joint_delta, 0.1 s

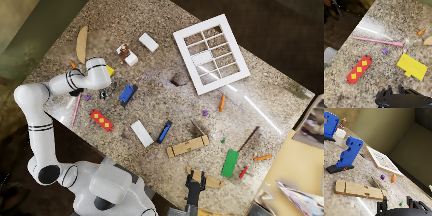R joints -72 107 -85 -117 -50 -55 40, 212 -289 114, 93 24 -29, 37 -74 57, 48. L joints -84 -58 133 70 78 110 20, 332 256 178, -10 16 -98, 89 46 -2, 21. Camera 292 -54 1163, 10 5 -99, 48 -88 1

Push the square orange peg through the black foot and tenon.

R500500500500500500500501 L540522501507521483597501
